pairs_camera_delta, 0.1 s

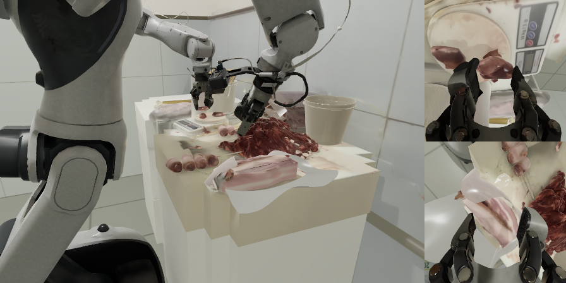R 74 -41 670, -39 74 55, 14 -54 83, 67. L -46 -153 1181, 1 94 35, -87 17 -45, 44. Camera 355, 0 -94 -34

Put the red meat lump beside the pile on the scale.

R: position x=+0 y=+0 z=+0 rotation rx=+0.1 ry=+0.1 rz=+0.0 grip=+1 | L: position x=-1 y=-4 z=+20 rotation rx=-0.1 ry=-4.4 rz=-1.6 grip=-44
